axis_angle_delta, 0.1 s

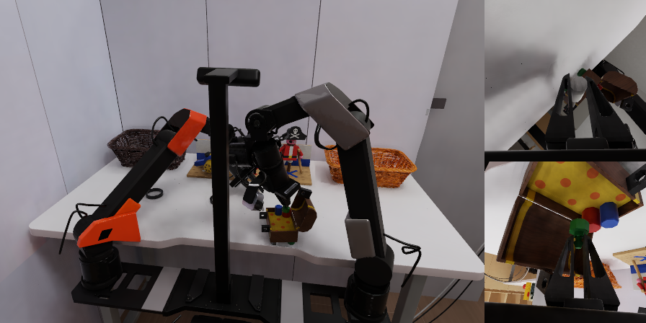R 146 -134 93, 30 -30 -91, 70 72 0, 9. L 297 -51 33, -41 -71 -58, 17 -68 71, 15. Camera -556 -117 520, 90 13 -41, 14 -99 1

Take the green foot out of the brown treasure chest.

right position: 0.2 0.4 0.9; rotation: 0.72 0.33 -0.61 10.7; gripper: 0.0
left position: 0.0 0.0 0.0; gripper: 0.0
